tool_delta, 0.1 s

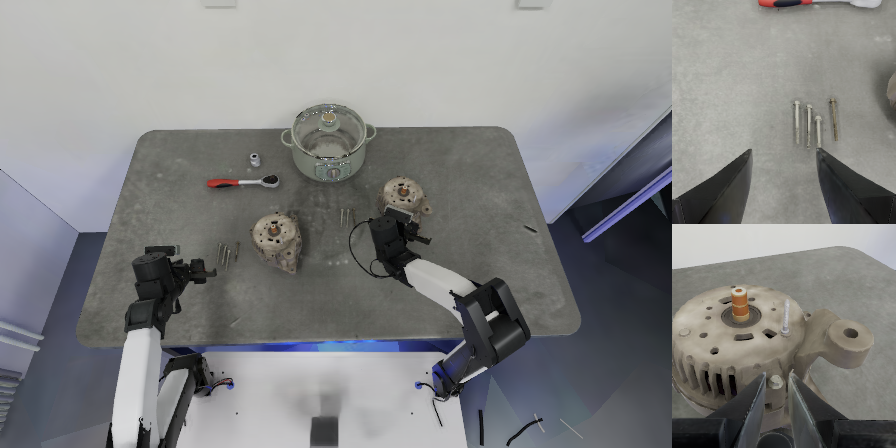R 204 844 519, 38 39 84, 91 -1 -41, 14. L -349 822 367, -4 68 74, 100 0 5, 39. Camera 979, 1 86 50, 100 -1 0

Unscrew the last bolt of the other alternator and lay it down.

R499498508505500498501 L500500500500500500501
